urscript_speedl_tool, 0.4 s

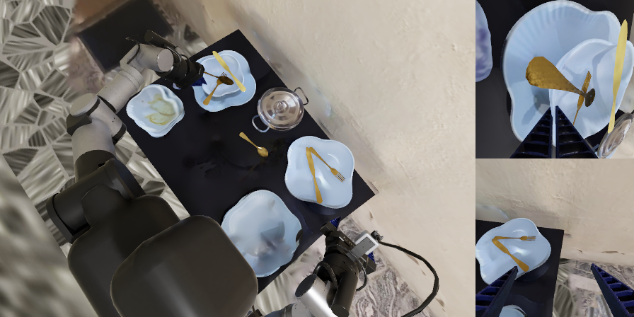R 338 880 9, 54 59 61, 73 4 -68, 103. L -131 1040 569, 46 86 20, 79 -50 34, 6. Camera 1098, 0 97 25, 100 0 0

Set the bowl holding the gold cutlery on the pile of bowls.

speedl(in_tool([0.000, 0.000, 0.000, 0.00, 0.00, 0.00]), a=5) # right
rq_move(0) # right
speedl(in_tool([-0.023, -0.049, -0.116, 0.01, 0.10, -0.18]), a=5) # left
rq_move(255) # left
